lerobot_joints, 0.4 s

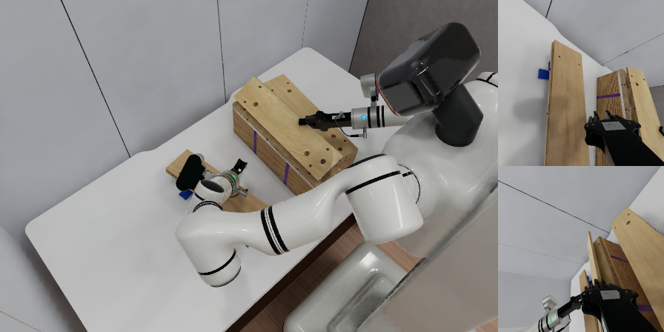R joints -9 102 -136 -105 -23 6 112, 347 -46 190, 76 58 -31, -3 -44 -90, 8. L joints -29 -71 146 79 -130 -21 5, 383 163 114, 38 -59 -71, 11 -73 67, 23. Camera -90 553 1032, 42 -38 -82, -67 -74 0
{"right_j1.pos": -9.4, "right_j2.pos": 102.2, "right_j3.pos": -136.2, "right_j4.pos": -105.4, "right_j5.pos": -22.7, "right_j6.pos": 6.2, "right_j7.pos": 111.8, "right_grip.pos": 14, "left_j1.pos": -28.7, "left_j2.pos": -70.8, "left_j3.pos": 145.8, "left_j4.pos": 79.2, "left_j5.pos": -130.5, "left_j6.pos": -21.2, "left_j7.pos": 5.3, "left_grip.pos": 39}

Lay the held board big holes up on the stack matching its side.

{"right_j1.pos": -9.8, "right_j2.pos": 102.3, "right_j3.pos": -136.2, "right_j4.pos": -104.6, "right_j5.pos": -23.0, "right_j6.pos": 4.7, "right_j7.pos": 111.7, "right_grip.pos": 8, "left_j1.pos": -28.7, "left_j2.pos": -70.9, "left_j3.pos": 145.9, "left_j4.pos": 79.2, "left_j5.pos": -130.3, "left_j6.pos": -21.3, "left_j7.pos": 5.3, "left_grip.pos": 40}
